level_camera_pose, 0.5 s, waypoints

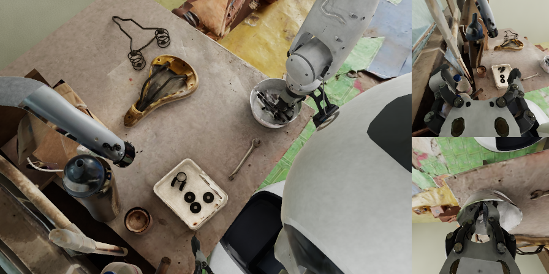R 226 896 416, 0 100 0, -77 0 -64, 8. L -80 671 10, -61 20 77, 79 5 61, 120. Camera 929, 0 94 34, 100 0 0
R556724354500600500423500436008 L480668252439520577579505561120

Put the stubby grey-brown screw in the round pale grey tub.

R556726354500600500424500435000
